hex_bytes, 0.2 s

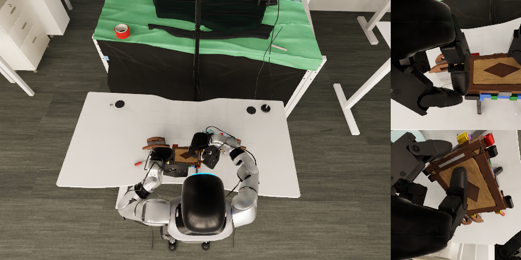R 40 993 427, 2 99 -14, -100 2 4, 23, tips 3 66 131, 2 96 125, -44 44 62. L -90 954 359, 4 99 -12, -34 -10 -94, 0, tips 19 -79 125, 19 -80 127, -33 -36 59. Camera 1129, 2 87 50, 100 -2 0

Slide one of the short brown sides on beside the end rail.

8027FD7BC800800800BEF800800800800800800800800800800800800800800800FFF800800800800800800800800800
